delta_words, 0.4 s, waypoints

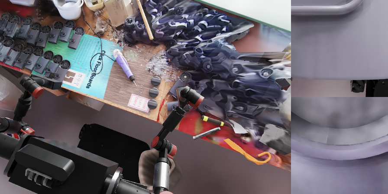R 211 1267 284, 9 100 -1, 10 -2 -99, 56. L -546 1270 432, 11 94 32, 95 0 -33, 54. Camera 1304, 0 97 26, 100 0 0

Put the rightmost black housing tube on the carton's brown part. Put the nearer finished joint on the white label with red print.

R left 21 up 89 near 26 cw 16 close 41 L right 8 up 83 away 1 tipaway 1 tipright 1 close 41
